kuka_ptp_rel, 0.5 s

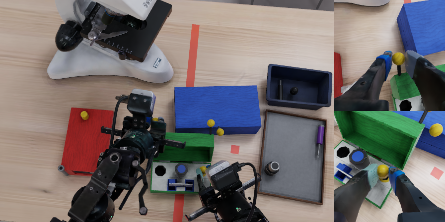R joints -17 25 -33 88 12 -1 -1, 222 -48 59, 69 47 -55, 55 -83 -1, 15. L joints 3 -12 25 96 -19 17 40, 310 63 95, 68 -20 -71, -14 -98 15, 15. Camera 37 13 890, 35 3 -94, 9 -100 0

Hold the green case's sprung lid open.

R: PTP_REL {A1 0.85, A2 -1.01, A3 -0.58, A4 -3.08, A5 -0.39, A6 0.06, A7 1.86}
R: GRIP(0.0)
L: GRIP(0.0)
